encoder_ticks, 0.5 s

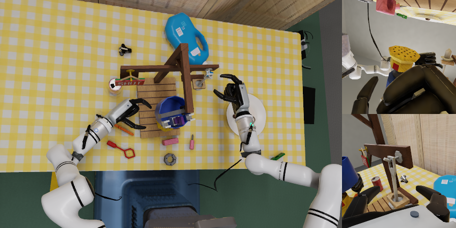R joints 61 -79 18 -99 -8 64 31, 542 -133 227, 47 88 -9, 85 -48 -21, 60, tips -6 60 135, -6 139 142, -14 89 85, -32 88 81, -51 93 79. L joints -57 -97 34 -44 77 76 -105, 424 123 150, -27 -96 11, 94 -29 -17, 71, tips 13 52 135, 14 140 143, 20 86 84, 37 87 77, 56 94 73. Camera 347 258 1032, 10 -25 -96, -1 -97 25
2737,1150,2258,926,1954,2781,2400,60,-6,60,135,-6,139,142,-14,89,85,-32,88,81,-51,93,79,1405,941,2429,1547,2926,2914,848,71,13,52,135,14,140,143,20,86,84,37,87,77,56,94,73

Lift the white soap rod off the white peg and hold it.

2727,926,2253,1065,1888,2934,2443,67,-6,61,135,-6,138,142,-14,89,85,-32,88,81,-51,93,79,1405,941,2429,1547,2926,2914,848,77,13,52,135,14,139,143,20,86,84,37,87,77,56,94,73
